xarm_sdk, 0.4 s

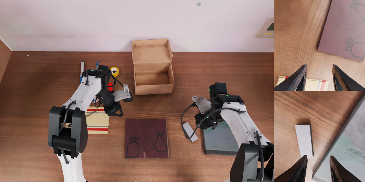R 306 -245 79, 3 12 -99, 41 -91 -9, 36. L 358 120 81, -20 -41 -89, -89 -30 34, 40. Camera 28 17 921, 46 3 -89, 2 -100 -2
right.set_servo_cartesian([305.9, -244.6, 78.8, -174.6, -4.2, 23.8])
right.set_gripper_position(331)
left.set_servo_cartesian([357.5, 120.4, 80.6, 159.1, -17.6, -64.7])
left.set_gripper_position(367)

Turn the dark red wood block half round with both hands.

right.set_servo_cartesian([252.7, -134.2, 81.4, -166.0, -6.0, -6.3])
right.set_gripper_position(329)
left.set_servo_cartesian([357.8, 46.8, 75.7, 158.8, -17.7, -62.7])
left.set_gripper_position(365)
